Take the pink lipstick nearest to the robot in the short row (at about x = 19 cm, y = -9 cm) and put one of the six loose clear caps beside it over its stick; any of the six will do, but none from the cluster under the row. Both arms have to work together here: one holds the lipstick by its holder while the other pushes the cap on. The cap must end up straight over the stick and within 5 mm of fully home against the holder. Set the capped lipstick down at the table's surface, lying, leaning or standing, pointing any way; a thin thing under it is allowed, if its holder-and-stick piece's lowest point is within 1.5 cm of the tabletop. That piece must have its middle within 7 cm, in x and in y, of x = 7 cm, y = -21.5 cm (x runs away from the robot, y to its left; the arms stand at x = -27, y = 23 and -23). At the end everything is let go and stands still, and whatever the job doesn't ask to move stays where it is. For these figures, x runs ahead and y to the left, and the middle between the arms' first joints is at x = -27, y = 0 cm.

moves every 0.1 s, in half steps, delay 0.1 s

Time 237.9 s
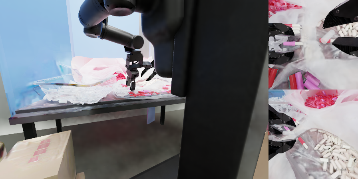C515 R517550507438574525573566483014e636481466 L491566493486588545545546423018e452471421

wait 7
L502502499
L504504499
L505504496
L505502494
L505504489496500498500
L506504488493500498500
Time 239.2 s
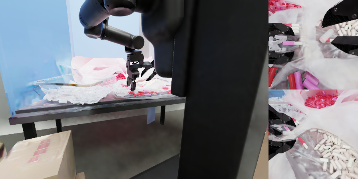C515 R517550507438574525573566483014e636481466 L492566492486588545545546423018e452471421

L505504486489500495500
L507504485487500492500
L503504488483500490500
L500504493479500488500
L496506495479500488500
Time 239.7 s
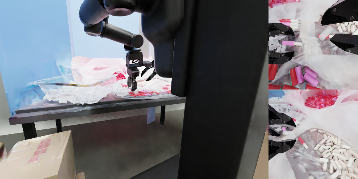C515 R517550507438574525573566483014e636481466 L494567490493594533548532418018e453469422

L496506498480500490500
L496504498489500495500
L496504498e502516499
L496504498e498518497
L499504496
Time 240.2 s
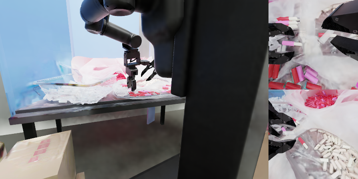C515 R517550507438574525573566483014e636481466 L494567490498597525549523416018e453467423

L498504497
L498504497
L498504497
L498504497
L498504497
L498504497
L498504497498498501482
L498504497498498501482
L498504497498500501486
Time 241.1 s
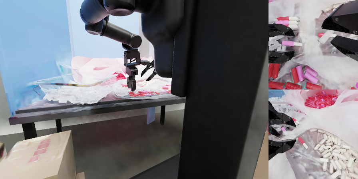C515 R517550507438574525573566483014e636481466 L494567490497597525549523416015e453467423

L498504497500500500486
L498504497500500500486
L498504497
L498504497
L502484493498496497490
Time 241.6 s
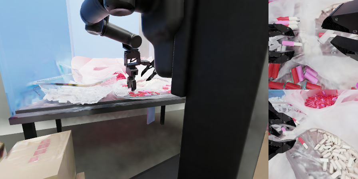C515 R517550507438574525573566483014e636481466 L494567490497597525549523416015e453467423

L507462490496492495490
L517448490496482491490
L525446494495472486490
L527460493495468484490
L529470492494470482490
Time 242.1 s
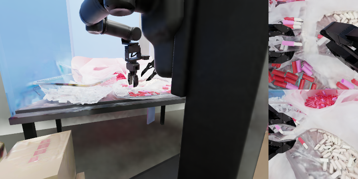C515 R517550507438574525573566483014e636481466 L498558487501598521565515425015e453467422

R499500496 L529478489491470481490e500498500
R497502492 L524480492493468483490e497488500
R495502486 L519480496495468486490
R493504480 L519484496494470485490
R494504482 L513490498497482490490
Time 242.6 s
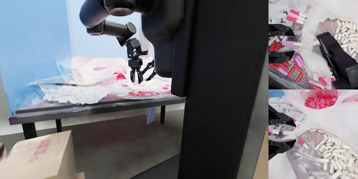C515 R516550506438574525573567484014e636482466 L505553484511598516583500445015e452468422

R495504484 L512494499499484491490e490490497
R497504485 L515492497496482491490e489488495
R495504484 L506492498497482492490
R498504487 L501494502499488496490
R497504490 L506496498498488494490
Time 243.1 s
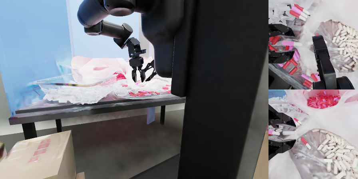C515 R515550503438574525573567483014e636482466 L508552483516598516590493456015e450469421

R496504488 L512494496497486492490
R497504485502498499490 L512496496496484491490
R497504485 L510496497497486492490
R497504490 L503498498498492497490
R498502494
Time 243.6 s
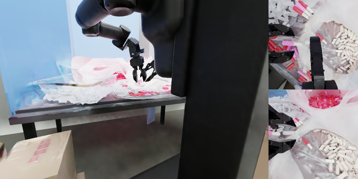C515 R515550501438574526573566485014e636483465 L511551482520597515593486467015e449470419

R499502496
R499502496
R499502496
R499502496
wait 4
R504500495498506501490
R509502491498512501490
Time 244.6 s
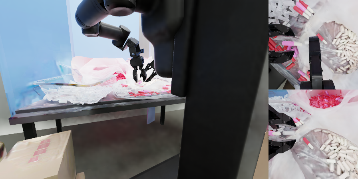C515 R515551501438574526573566483014e636483465 L511551482520597515593486467015e449470419

R507502490500510500490
R503502490
R499500491
R497502492
R497502492
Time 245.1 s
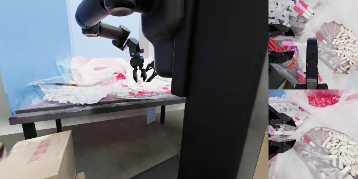C515 R515551499440574529572567480014e637484465 L511551482520597515593486467015e449470419

R498500494
R499498496
R501496494
R502496496
R502496496
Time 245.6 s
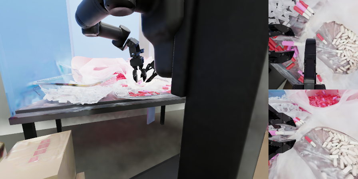C515 R516551498440574529572566480014e637484464 L511551482520597515593486467015e449470419

R502496496
R500496497
R500496497
R499498496
R498498494
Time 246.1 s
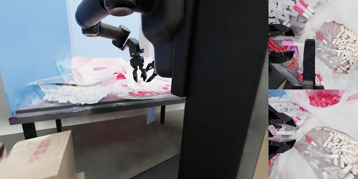C515 R516550497440574529572566480014e637484464 L511551482520597515593486467015e449470419

R497500492503500500490
R496500491504502499490
R496500488506506498490
R496500488507508500490
R495500484507508500490
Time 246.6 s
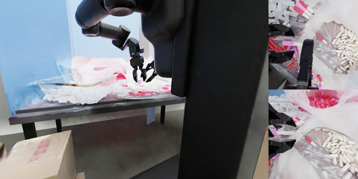C515 R515550497442573536572567480014e635487464 L511551482520597515593486467015e449470419

R497502482508508497490
R495502479508508497490
R495502479506506498490
R495504484
R495504486
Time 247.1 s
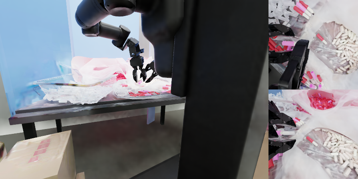C515 R515550493445571544572567480014e632494463 L511551482520597515593486467015e449470419

R496502488
R496502488
R496502491
R498502494
R498502494
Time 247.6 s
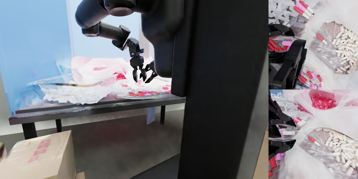C515 R514550492446571545572567480014e632496462 L511551482520597515593486467015e449470419

R498500494e499508496
R499500496
R498500497
R498500497
R498502497
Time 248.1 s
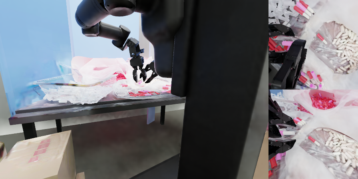C515 R514550491446571544572567480014e632497461 L511551482520597515593486467015e449470419

R498502497
R498500497
R498500497
R498500497
R498500497
R498500497
L501500502502500499520
R499500498 L501500502502500499520
L501498502500500500518
L504498495499502498508
R501500504 L500480490
R499500506 L492462486
